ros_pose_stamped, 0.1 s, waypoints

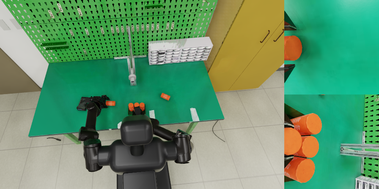R 464 4 72, 86 14 -50, 16 -99 0, 47. L 589 281 27, 31 -21 -93, 93 -11 34, 66. Camera -185 -33 1394, 53 -2 -85, -7 -100 -3
right_pose: {position: {x: 0.4640, y: 0.0041, z: 0.0720}, orientation: {x: -0.862, y: -0.071, z: -0.500, w: 0.039}}
right_gripper: {position: 0.0465}
left_pose: {position: {x: 0.5888, y: 0.2808, z: 0.0267}, orientation: {x: 0.744, y: 0.639, z: 0.051, w: 0.187}}
left_gripper: {position: 0.0656}

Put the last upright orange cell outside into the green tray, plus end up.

right_pose: {position: {x: 0.4616, y: 0.0049, z: 0.0710}, orientation: {x: -0.863, y: -0.071, z: -0.499, w: 0.038}}
right_gripper: {position: 0.0659}
left_pose: {position: {x: 0.5892, y: 0.2807, z: 0.0270}, orientation: {x: 0.744, y: 0.639, z: 0.051, w: 0.186}}
left_gripper: {position: 0.0297}
